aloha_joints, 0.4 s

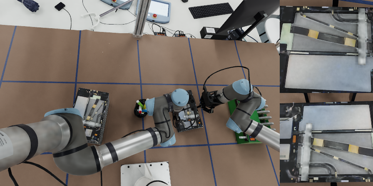R joints 43 -83 96 -53 127 -33, 424 -358 44, -3 25 -97, 99 14 0, 0. L joints -21 -157 -56 -117 -105 2, 398 -187 28, 3 -25 -97, -99 -14 1, 88. Camera 149 195 980, 36 -18 -92, -7 -98 17
[-0.371, -2.744, -0.972, -2.037, -1.834, 0.041, 1.00, 0.749, -1.451, 1.671, -0.921, 2.213, -0.583, 0.00]

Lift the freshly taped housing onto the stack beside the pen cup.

[-0.378, -2.735, -1.040, -1.982, -1.841, 0.045, 1.00, 0.762, -1.456, 1.730, -0.976, 2.228, -0.595, 0.00]
